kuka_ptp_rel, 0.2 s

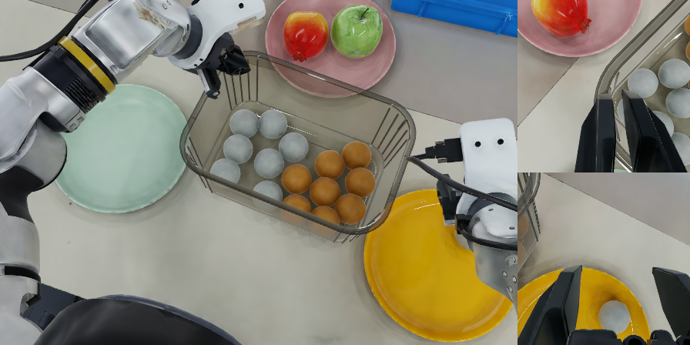R joints -52 -71 29 -12 84 66 -21, 356 -198 122, 68 7 -73, 35 -91 23, 51. L joints -83 45 -60 36 -50 52 -43, 414 97 122, 39 -46 -80, -75 -66 1, 7. Camera 68 -43 695, 35 12 -93, 33 -94 0

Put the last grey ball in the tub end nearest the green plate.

R: PTP_REL {A1 8.80, A2 -0.21, A3 -2.01, A4 -1.88, A5 4.51, A6 -7.08, A7 -9.15}
R: GRIP(51.8)
L: GRIP(0.0)
